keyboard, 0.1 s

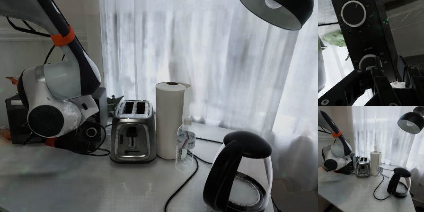R -296 281 686, -18 33 93, -95 -29 -8, 29. Camera 440, 1 33 94, 100 -4 0

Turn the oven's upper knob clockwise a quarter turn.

> d3 f2 w6 i1 j1 z32
